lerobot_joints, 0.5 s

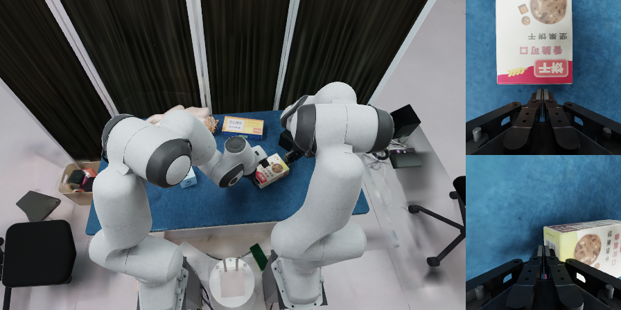R joints -5 18 -8 -136 30 134 73, 427 -294 37, -18 37 -91, -37 83 41, 1. L joints -19 18 -24 -145 9 175 -29, 353 -122 52, 10 -23 -97, -91 -42 0, 1. Camera -198 -5 1105, 54 -3 -84, -7 -100 -1
{"right_j1.pos": -4.7, "right_j2.pos": 18.2, "right_j3.pos": -8.1, "right_j4.pos": -136.4, "right_j5.pos": 30.4, "right_j6.pos": 134.4, "right_j7.pos": 72.8, "right_grip.pos": 2, "left_j1.pos": -18.7, "left_j2.pos": 17.9, "left_j3.pos": -23.9, "left_j4.pos": -145.3, "left_j5.pos": 8.7, "left_j6.pos": 175.4, "left_j7.pos": -28.9, "left_grip.pos": 1}

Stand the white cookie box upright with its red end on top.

{"right_j1.pos": -4.6, "right_j2.pos": 17.3, "right_j3.pos": -7.5, "right_j4.pos": -137.7, "right_j5.pos": 30.9, "right_j6.pos": 135.2, "right_j7.pos": 71.6, "right_grip.pos": 0, "left_j1.pos": -21.6, "left_j2.pos": 19.2, "left_j3.pos": -21.8, "left_j4.pos": -142.5, "left_j5.pos": 9.2, "left_j6.pos": 174.8, "left_j7.pos": -30.7, "left_grip.pos": 0}
